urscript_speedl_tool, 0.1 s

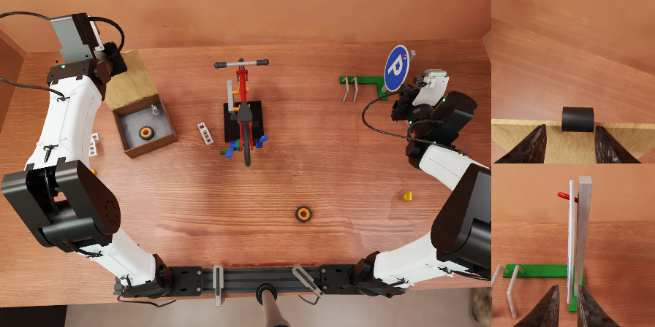R 409 640 419, 2 34 94, 100 1 -2, 14. L -366 567 469, -31 65 70, 92 1 40, 35. Camera 786, -2 95 32, 100 2 0

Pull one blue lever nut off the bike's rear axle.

speedl(in_tool([0.000, 0.000, 0.000, 0.00, 0.00, 0.00]), a=5) # right
rq_move(215) # right
speedl(in_tool([-0.002, -0.004, -0.005, 0.03, 0.02, 0.02]), a=5) # left
rq_move(156) # left
